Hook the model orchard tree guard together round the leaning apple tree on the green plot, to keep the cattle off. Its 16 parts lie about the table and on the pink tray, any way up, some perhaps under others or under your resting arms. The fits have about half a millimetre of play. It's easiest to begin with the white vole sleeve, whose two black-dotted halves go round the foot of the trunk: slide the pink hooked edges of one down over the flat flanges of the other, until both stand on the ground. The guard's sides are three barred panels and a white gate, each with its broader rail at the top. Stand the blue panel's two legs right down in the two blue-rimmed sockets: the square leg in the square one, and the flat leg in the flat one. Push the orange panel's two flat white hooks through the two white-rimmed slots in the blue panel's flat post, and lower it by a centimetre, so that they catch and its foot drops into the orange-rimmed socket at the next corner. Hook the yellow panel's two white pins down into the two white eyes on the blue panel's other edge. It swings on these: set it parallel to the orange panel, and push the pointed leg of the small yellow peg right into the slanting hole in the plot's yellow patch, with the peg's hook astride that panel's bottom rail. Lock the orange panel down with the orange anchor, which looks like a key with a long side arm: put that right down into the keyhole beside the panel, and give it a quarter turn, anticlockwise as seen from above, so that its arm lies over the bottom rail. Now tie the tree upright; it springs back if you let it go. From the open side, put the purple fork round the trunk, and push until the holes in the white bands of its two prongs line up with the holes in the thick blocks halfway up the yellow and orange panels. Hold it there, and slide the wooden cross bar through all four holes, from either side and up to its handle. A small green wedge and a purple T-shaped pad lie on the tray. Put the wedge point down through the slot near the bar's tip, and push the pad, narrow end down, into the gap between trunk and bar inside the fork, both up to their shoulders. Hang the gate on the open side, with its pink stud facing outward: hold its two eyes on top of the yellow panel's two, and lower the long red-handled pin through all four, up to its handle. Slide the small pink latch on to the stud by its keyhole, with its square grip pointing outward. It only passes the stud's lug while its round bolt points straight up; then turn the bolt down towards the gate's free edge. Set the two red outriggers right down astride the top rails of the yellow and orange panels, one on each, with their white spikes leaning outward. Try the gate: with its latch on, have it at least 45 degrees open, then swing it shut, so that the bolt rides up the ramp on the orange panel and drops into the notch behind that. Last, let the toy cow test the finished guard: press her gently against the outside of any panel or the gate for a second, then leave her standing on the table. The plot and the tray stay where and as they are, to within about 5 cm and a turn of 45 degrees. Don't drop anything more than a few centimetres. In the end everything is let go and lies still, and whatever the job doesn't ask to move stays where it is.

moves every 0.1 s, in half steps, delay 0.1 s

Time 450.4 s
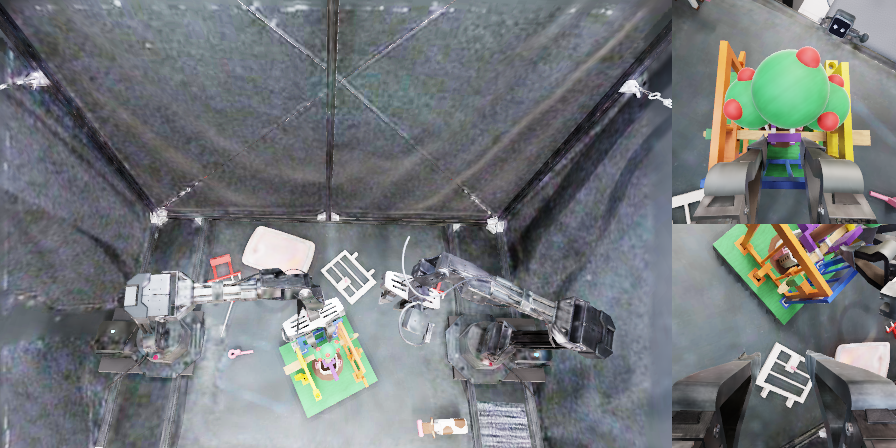C563 R543745314457589485588538473035 L502764291519589459411497454028

L507478490500502493490
L507478490500502493490
L507478490499500491490
L507478490499502491490
L507478490500502493490
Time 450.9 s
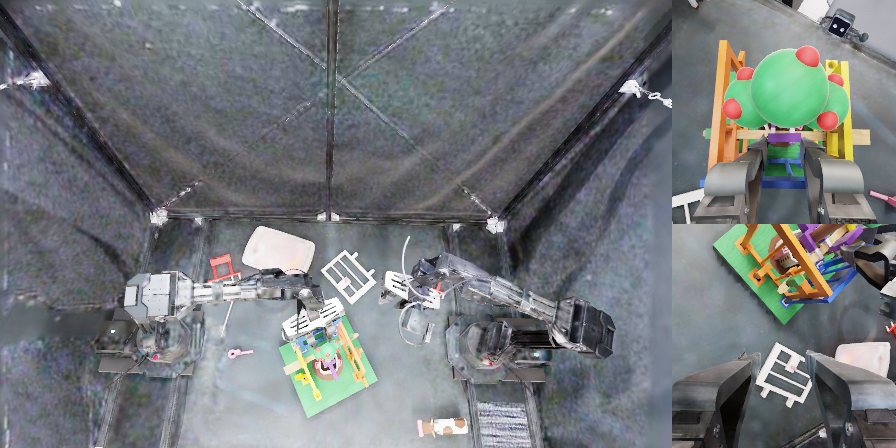C563 R543745314457589485588538474035 L503764291519589459411497454028

L506478488500502493490
L507478490500502493490
L507478490500502493490
L507478490500502493490
L507478490499502491490
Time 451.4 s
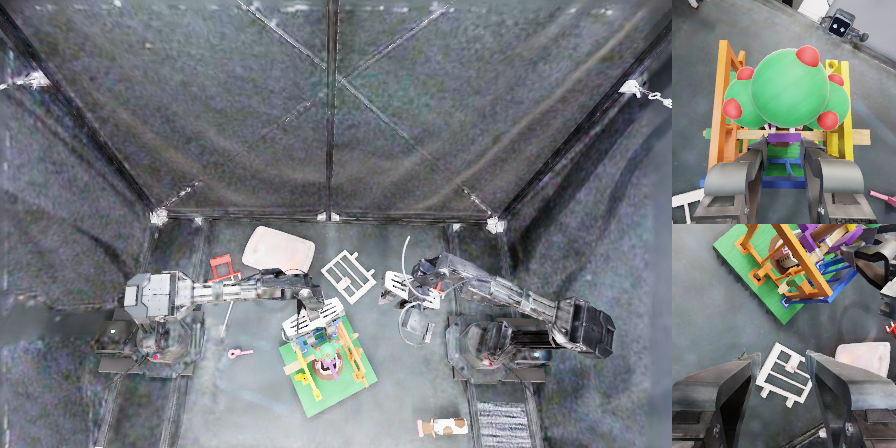C563 R543745314457589485588538474035 L502764291518589459411497454028

L507478490499502491490
L507476490499502491490
L507476490500502493490
L506478491500502493490
L507478490500502493490
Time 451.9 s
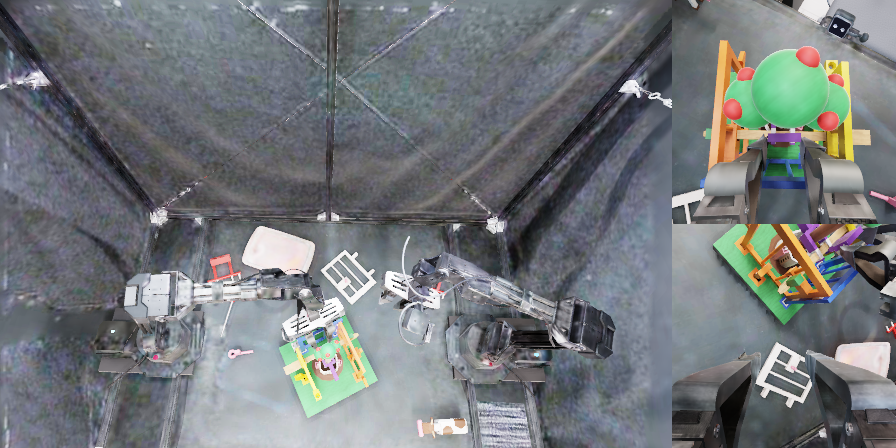C563 R543745314457589485588538474035 L502764291518589459411497454028

L507478490499502491490
L507478490499502491490
L507476490500500493490
L507476490500502493490
L506478491500502493490
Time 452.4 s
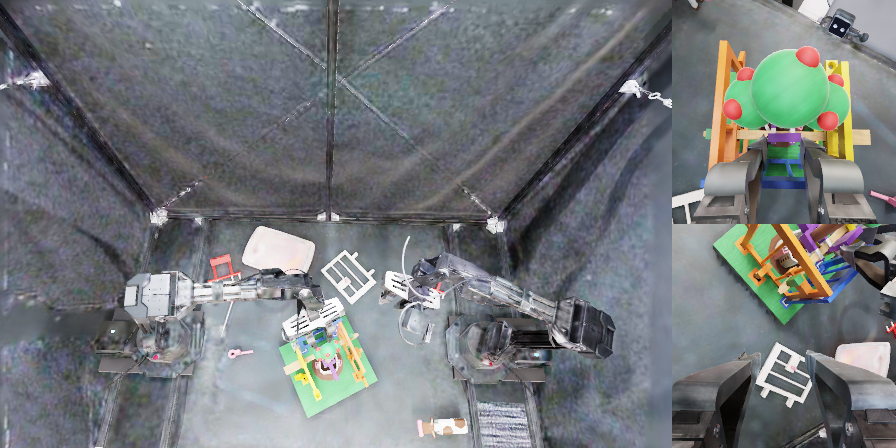C563 R543745314457589485588538474035 L503764291519589459411498454028

L507478490499502491490
L507478490499502491490
L506476488499502491490
L506476488500502493490
L506476488500502493490
L506478491500502493490
L507478490499502491490
L506478488499502491490
L506476488499502491490
L507478490500500493490
L505478489500502493490
L505478489500502493490
L506476488500502493490
L506478488500502493490
L507478490500502493490
L506478488499502491490
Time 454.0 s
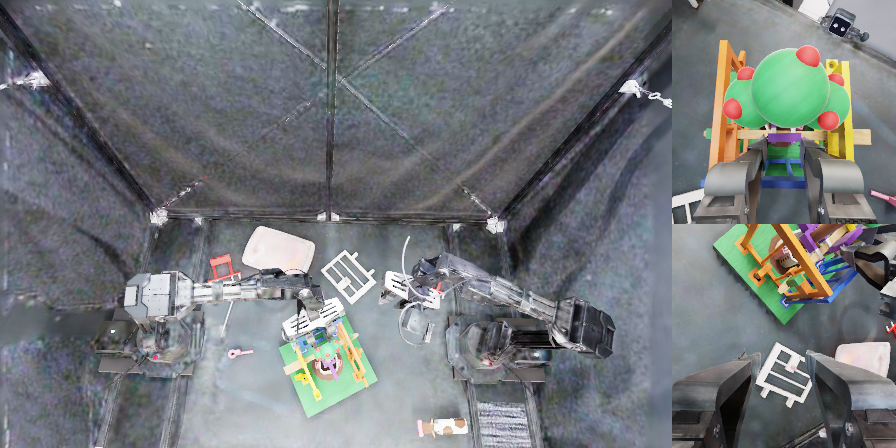C563 R543745314457589485588538474035 L502764291519589459411498454028

L506478488499502491490
L506476488497500492490
L505476489498502494490
L505478489500502493490
L506478491500502493490
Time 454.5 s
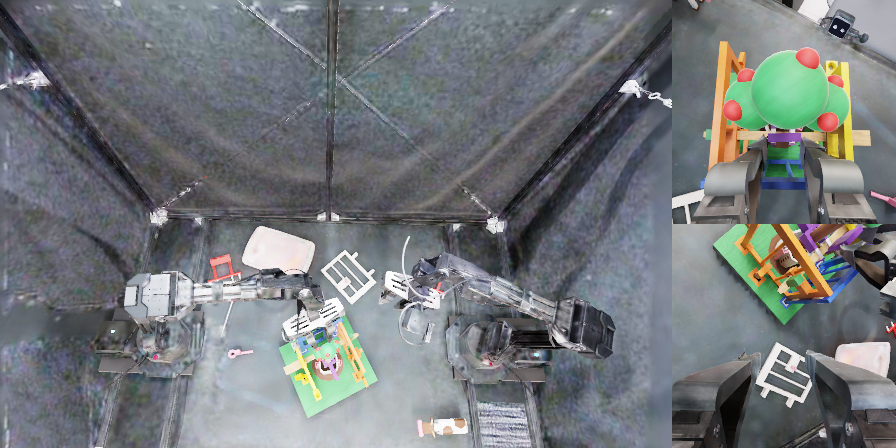C563 R543745314457589485588538474035 L502764291518589459411497454028

L507478490500502493490
L507478490500500493490
L507478490500500493490
L507478490499502491490
L507478490500502493490
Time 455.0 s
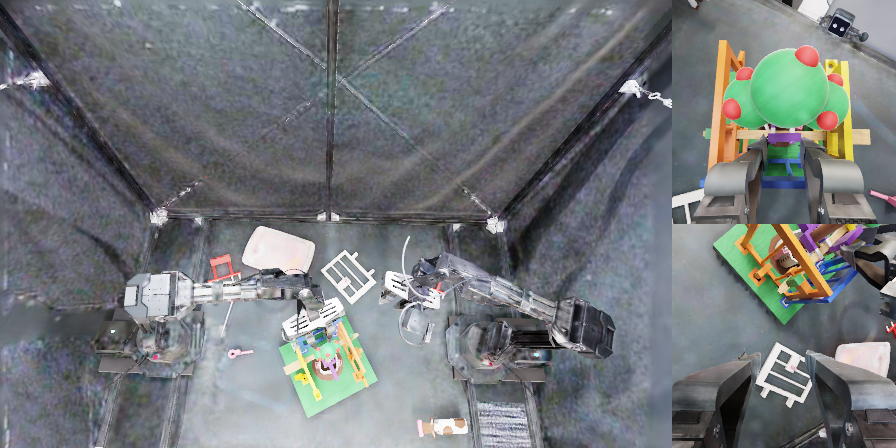C563 R543745314457589485588538474035 L502764291518589459411497454028

L507476490499500491490
L507478490500500493490
L507478490500502493490
L505478489498502494490
L506478488498502494490
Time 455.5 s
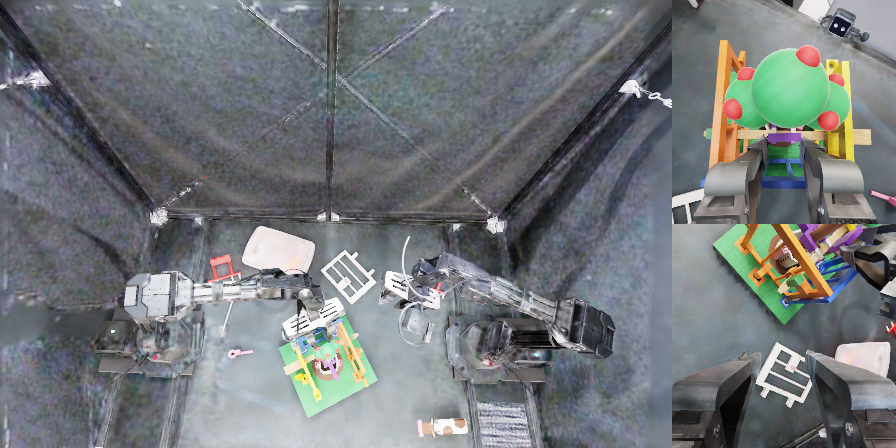C563 R543745314457589485588538474035 L502764291518589459411497454028

L507478490499502491490
L507478490499500491490
L507478490500500493490
L507478490500502493490
L506478491500502493490
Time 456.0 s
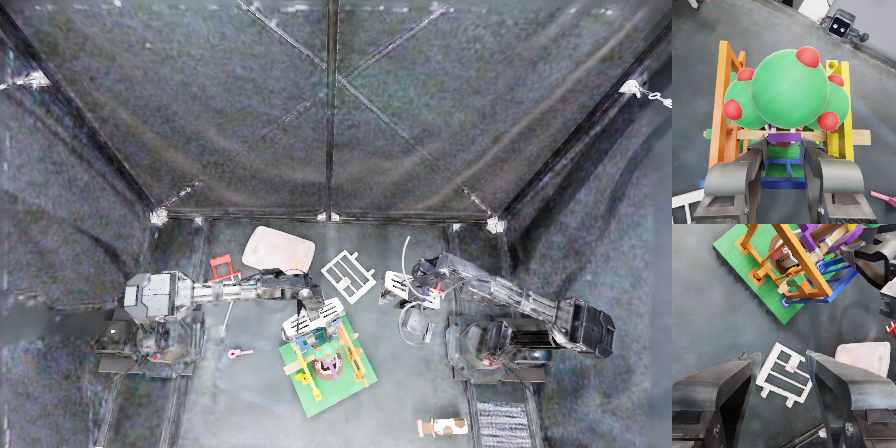C563 R543745314457589485588538474035 L502764291519589459411498454028

L507478490500502493490
L507478490500500493490
L507476490499502491490
L506478488499502491490
L507476490499500491490
L507478490498500494490
L505476489498502494490
L505478489498502494490
L507478490499500491490
L509478491499500491490
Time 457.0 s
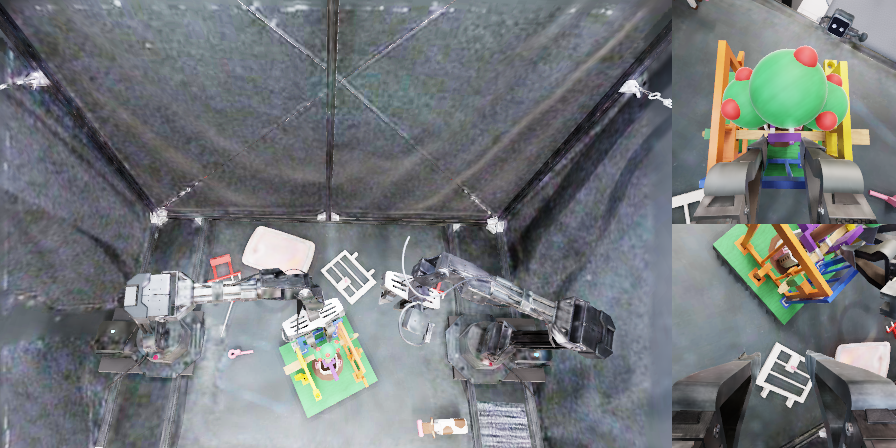C563 R543745314457589485588538474035 L502764291518589459411497454028

L509476491500502493490
L506478491500502493490
L507478490500502493490
L507478490499500491490
L507478490499500491490
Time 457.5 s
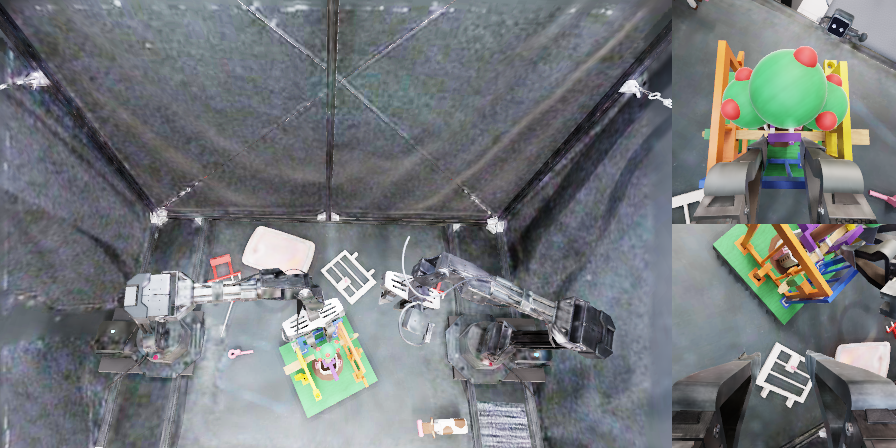C563 R543745314457589485588538474035 L502764291518589459411497454028

L507478490500502493490
L505478489500502493490
L506478491500502493490
L507476490500502493490
L507476490500502493490
L507478490499502491490
L507478490499500491490
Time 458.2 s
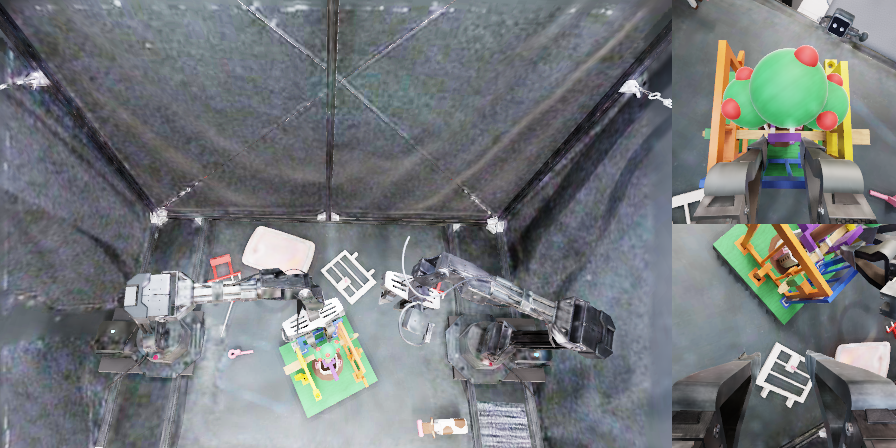C563 R543745314457589485588538474035 L502764291518589459411497454028

L507478490500500493490
L506478491500502493490
L506476488500502493490
L508476484500502493490
L510478480500504493490
L514478478501506492490
L516478478501504492490
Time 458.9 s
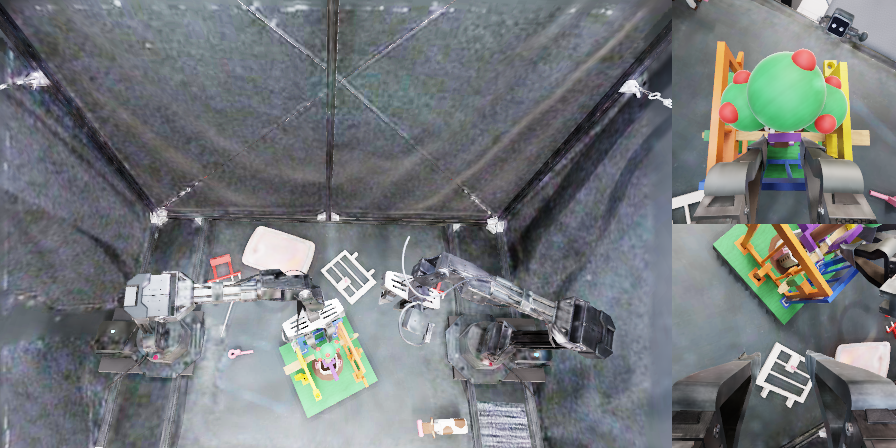C563 R543745314457589485588538474035 L502764290518590459411498455028

L515480480501504492490
L516482481501504492490
L514484485500504493490
L515484487500502493490
L513482488500502493490
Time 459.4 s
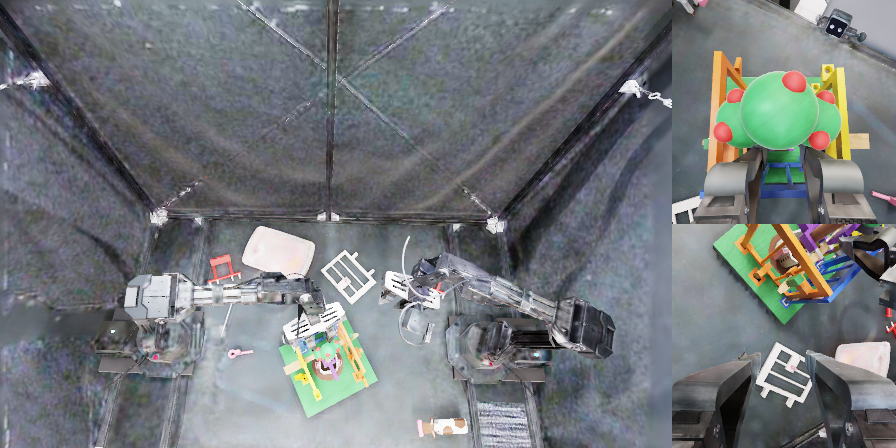C563 R543745314457589485588538474035 L503764289518590460410499457028

L513482488500502493490
L512484489498502494490
L513484488498502494490
L512484489498502494490
L512482489500502493490
L512482489500502493490
L512482489500502493490
L512480489500502493490
L512480489500500493490
L512480486500502493490
L512480486498502494490
L511482487498502494490
L512484489498500494490
L512484489498500494490
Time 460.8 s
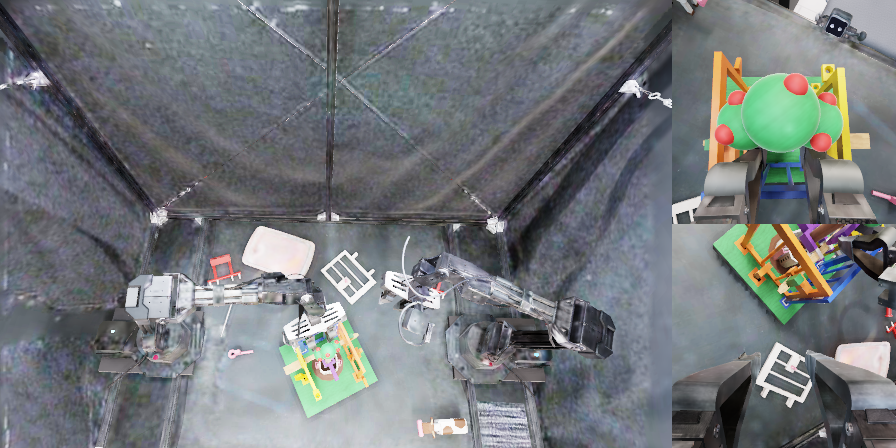C563 R543745314457589485588538474035 L503764289518590460410499457028

L512482489500500493490
L512482489498500494490
L511484487498502494490
L511482487498502494490
L512482489499502491490
L512482489499502491490
L512484489498500494490
L509482489498502494490
L509482489498502494490
L509484489498502494490
L510482490500500493490
L510484490500500493490
L509484489498502494490
L509482489498502494490
L509488489
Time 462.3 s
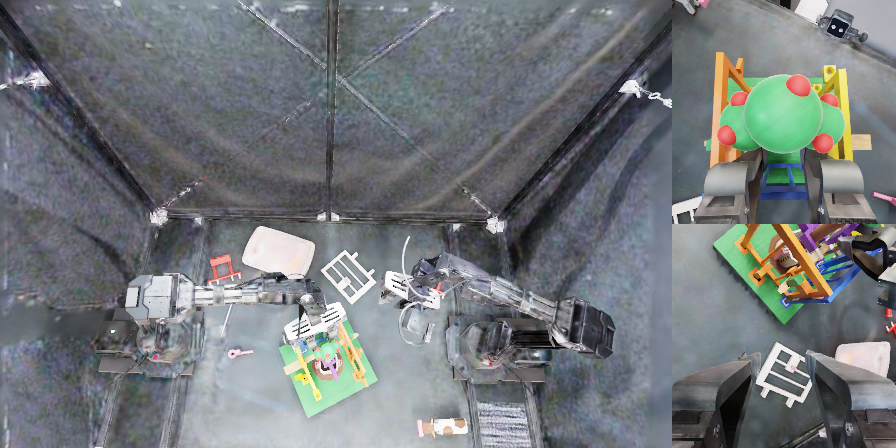C563 R543745314457589485588538474035 L503764289518590460410499457028

L511492487498502494490
L511494487498502494490
L511496487
L511498487
L508498487
L507496485
L507494485
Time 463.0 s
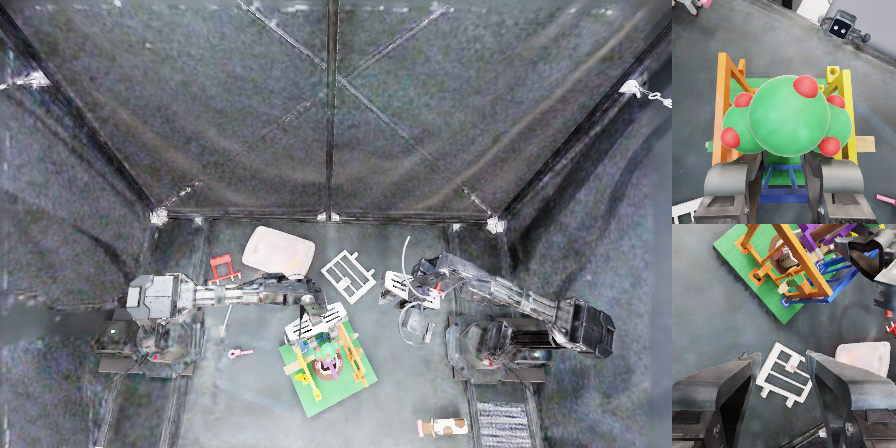C563 R543745314457589485588538474035 L504765289519590460410500456028

L505494487
L505492487
L505494487
L505492487
L505494487
L503494488
L504496492
L503496490
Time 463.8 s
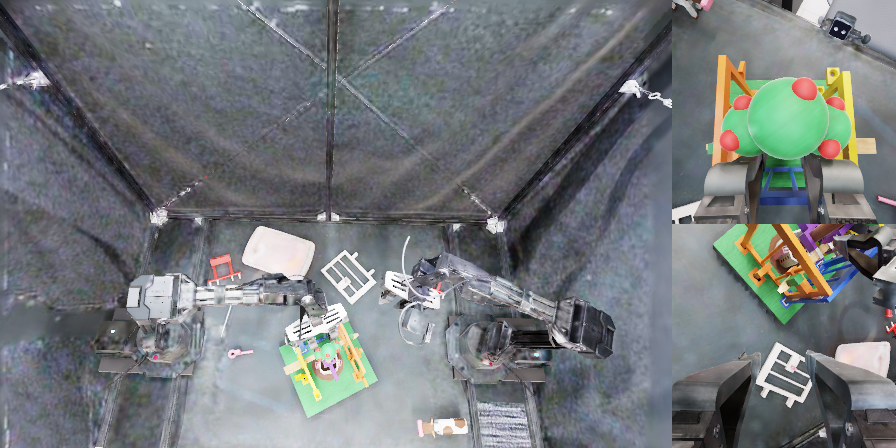C563 R543745314457589485588538474035 L505764288520589460410501457028

L503496490
L503496493
L503496493
L503496493
L503496493
L503494493
L503496493
L501496492
L503494493
L503496493
L503496493
L503496493
L503496493
L504496495
L503494493
L501496494
L501496494
L503496493
L501496494
L503496493
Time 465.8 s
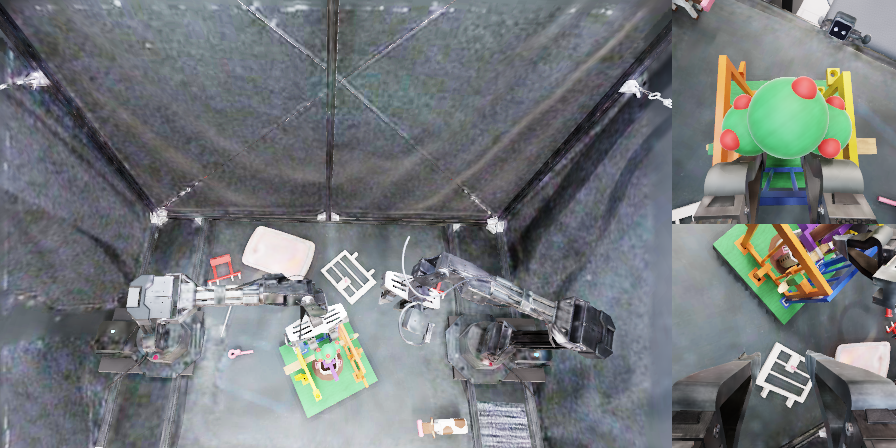C563 R543745314457589485588538474035 L505764288520589460410501457028

L502496496
L501496494
L501496494
L504496495
L501496494
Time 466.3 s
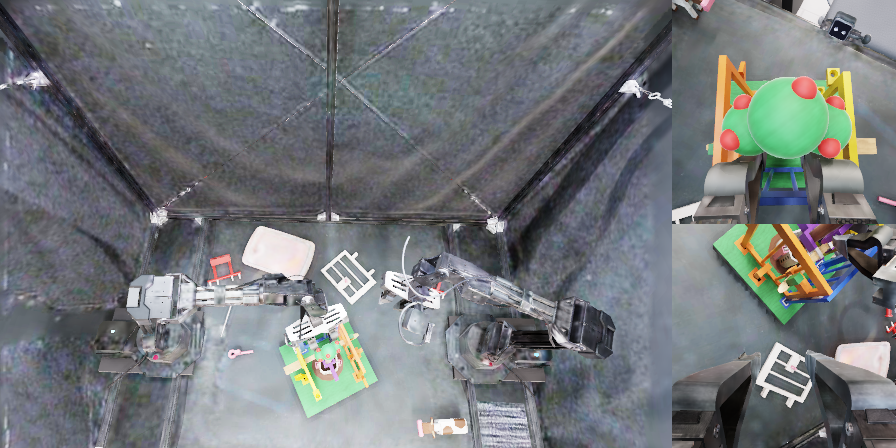C563 R543745314457589485588538474035 L505764288520589460410501457028

L500498497
L499500498501500502490
L497504500
L497504502
L495508503502498503490
L493512505
L493512505
L495508503
L495506503
L495506503
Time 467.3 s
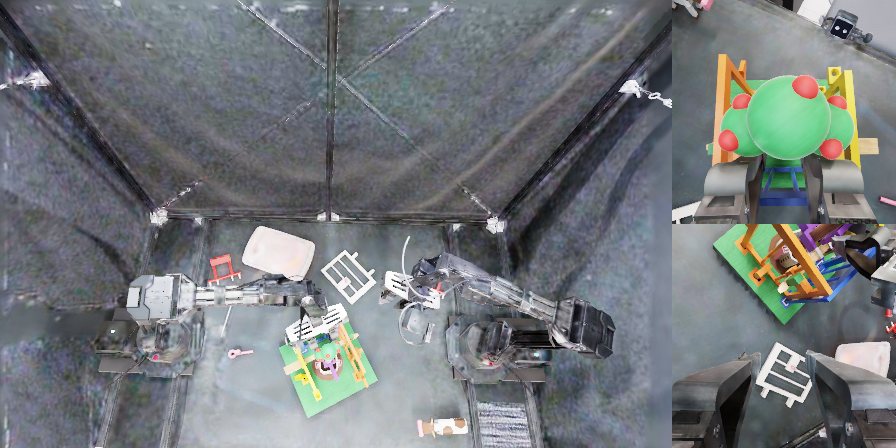C563 R543745314457589485588538474035 L505765288520590461410501457028

L495506503
L495506503
L493506505
L493506505
L495506503
L493506505
L493506505
L495506503
L493506505
L495506503
L495506503
L495506503
L495506503
L495506503
L495504503
L498502504
L498500504
L498500504
L498500504
L499500506
L498500504
L501504504
L501506504
L499510506
L499512506
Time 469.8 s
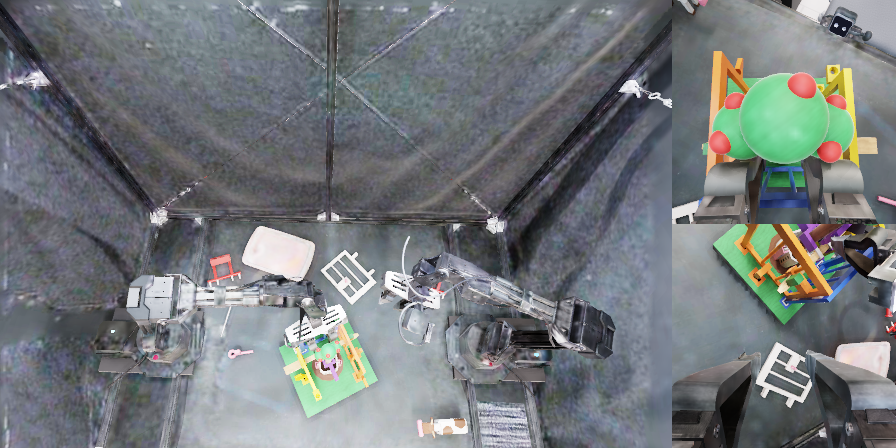C563 R543745314457589485588538474035 L504767288519590461410500457028

L499516506
L499518506
L502512506
L502514506
L501516504
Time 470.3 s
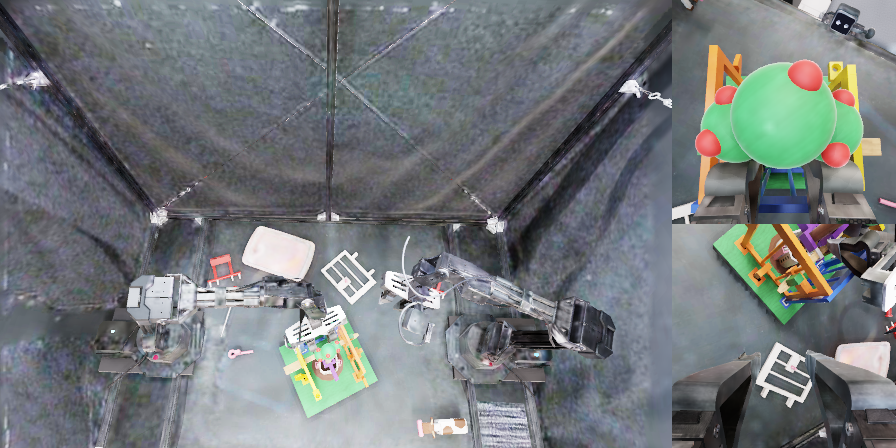C563 R543745314457589485588538474035 L504769288519590461410500456028

L499516506
L499518506
L501518504
L499518506
L499516506
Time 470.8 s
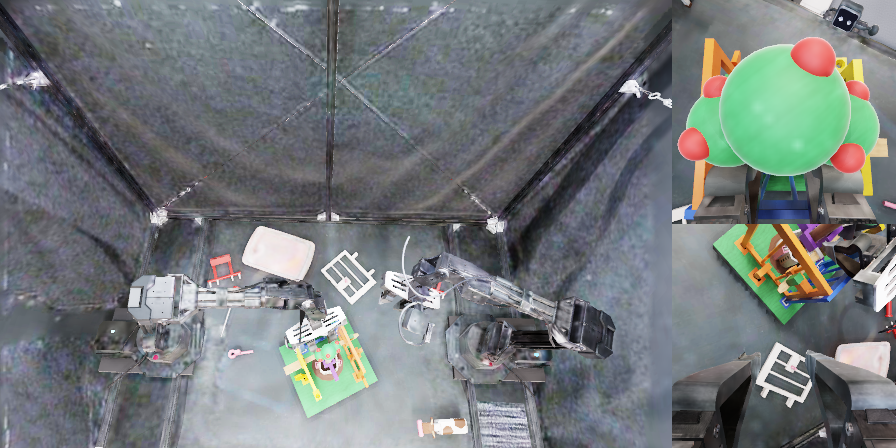C563 R543745314457589485588538474035 L504771288519590461410500456028

L499516506
L501516504
L499512506
L499510506
L500500500
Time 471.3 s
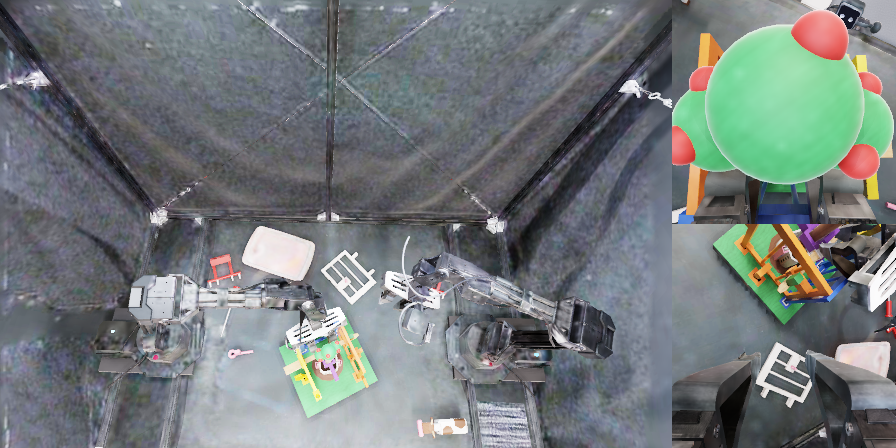C563 R543745314457589485588538474035 L504773288519590461410500457028

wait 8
L500502503500500500525
L501502502500500500525
L501500502500500500520
L501496504
L503494508
L503494508
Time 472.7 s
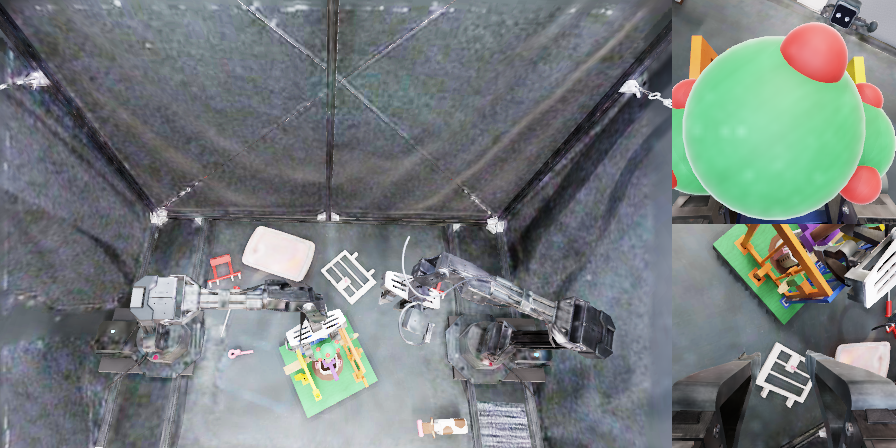C563 R543745314457589485588538474035 L504774287518590461410499457051

L503494508
L503496508
L503494508
L503494508
L503494508
L503496508
L503496508
L503496508
L503496508
L503496508
L503496508
L501496504
L501496504
L502496503
L500496503
L502496503
L500496503
L500496503
L500496503
L502496503
L500496503
L500496503
L500496503
L500496503
L500496503
L500496503
L500496503
L500496503
L501496502
L500496500
L500496500
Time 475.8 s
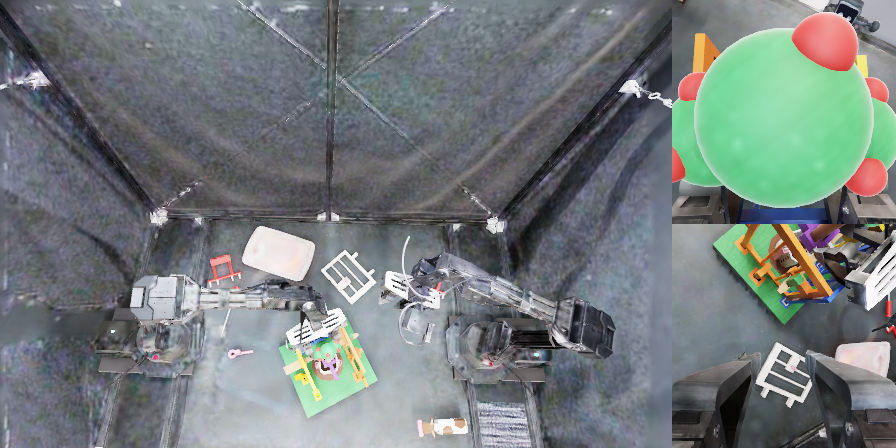C563 R543745314457589485588538474035 L504774288518590461410499457051

hold
hold
L500496500
hold
hold
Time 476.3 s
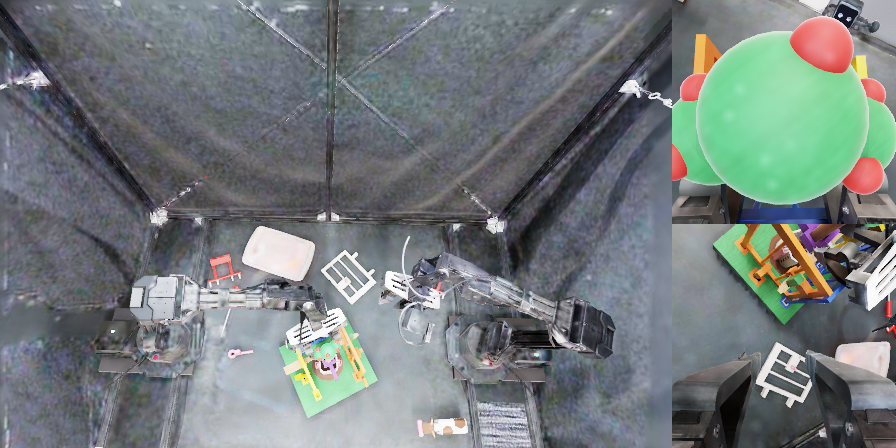C563 R543745314457589485588538474035 L504774288518590461410500457051

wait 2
L498474504
L496448508
L498418531
L500406552500500497500
L504430574507510495500
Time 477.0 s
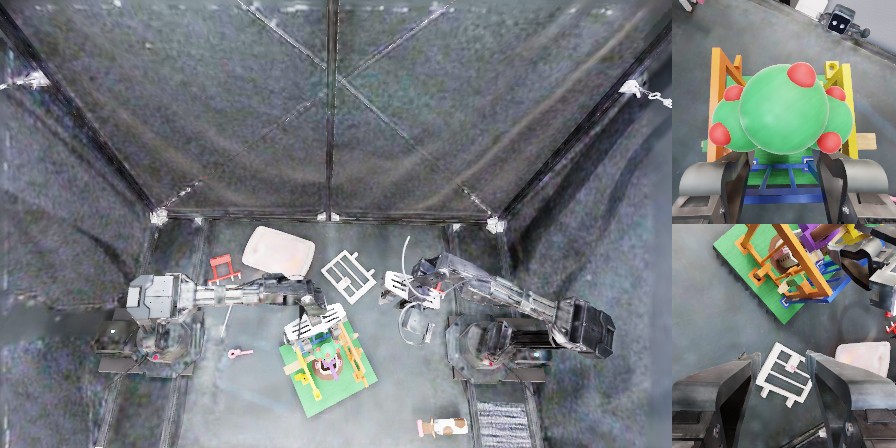C563 R543745314457589485588538474035 L504762292519590460409500458051

L508460580513520493500
L510484572514522495500
L513514570516526498500
L514532574518534497500
L512530551512524499500
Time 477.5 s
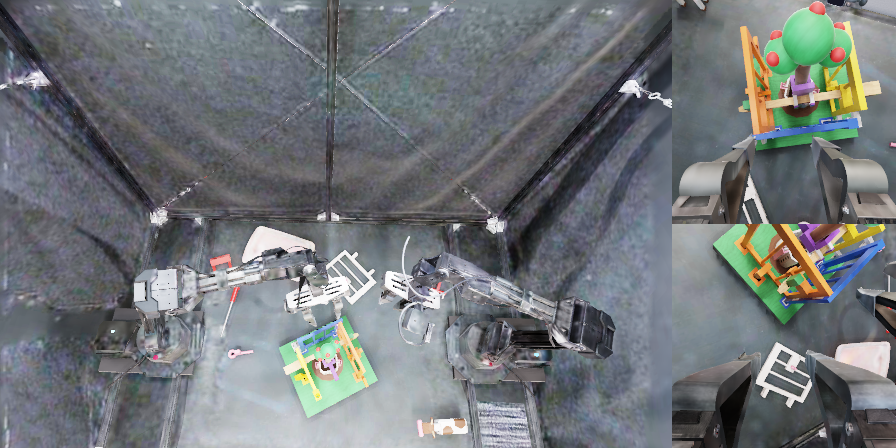C563 R543745314457589485588538474035 L505757308517593467403509476051

L511536553513524501500
L513542560514532500500
L511538543511524502500
L511538549513524501481
L513542560514532500481
